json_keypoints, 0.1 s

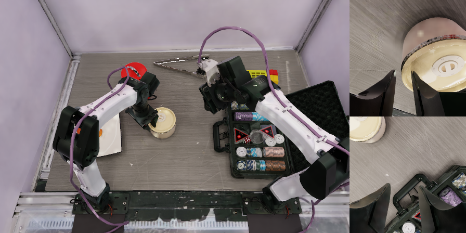R 298 -94 215, 47 46 -75, 69 -73 -1, 39. L 281 137 79, 11 6 -99, 71 -70 4, 21. Camera -178 8 943, 50 3 -86, 0 -100 -3
{"right": {"points": [241.2, -148.5, 305.2, 277.7, -72.4, 215.0, 318.3, -115.1, 214.6]}, "left": {"points": [267.8, 130.2, 198.4, 295.2, 122.7, 80.0, 266.0, 151.5, 78.5]}}

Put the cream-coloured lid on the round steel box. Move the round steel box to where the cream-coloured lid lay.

{"right": {"points": [241.2, -148.3, 305.4, 277.3, -72.0, 214.9, 318.6, -115.5, 214.6]}, "left": {"points": [267.9, 130.7, 216.0, 294.1, 123.9, 97.4, 265.0, 152.6, 96.3]}}
